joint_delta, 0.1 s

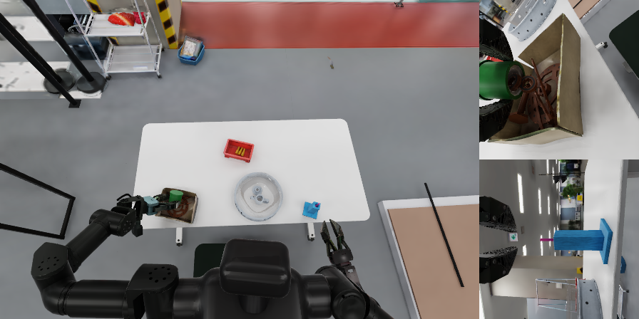R joints 61 -50 6 -97 150 65 9, 241 -359 161, 98 20 0, -20 98 0, 23. L joints -45 86 -81 -101 -98 -13 29, 378 322 70, 37 -64 -67, 51 74 -43, 56. Camera 69 41 1227, 41 -2 -91, -2 -100 2

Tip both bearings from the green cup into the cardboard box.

R500500500500500500500501 L511503489496373585513459
